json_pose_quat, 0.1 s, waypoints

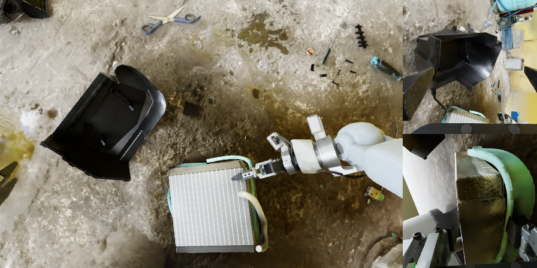R 305 -176 109, -25 79 -56, 7 -56 -83, 47. L 320 297 268, 80 -41 -44, 28 -39 87, 100. Camera 306 8 878, 14 -11 -98, -1 -99 11
{"right": {"position": [0.305, -0.176, 0.109], "rotation": [0.461, -0.877, -0.089, 0.098], "gripper": 0.047}, "left": {"position": [0.320, 0.297, 0.268], "rotation": [0.418, 0.769, 0.360, 0.323], "gripper": 0.100}}

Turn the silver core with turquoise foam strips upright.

{"right": {"position": [0.302, -0.171, 0.117], "rotation": [0.467, -0.874, -0.088, 0.102], "gripper": 0.001}, "left": {"rotation": [0.418, 0.768, 0.364, 0.321], "gripper": 0.101}}
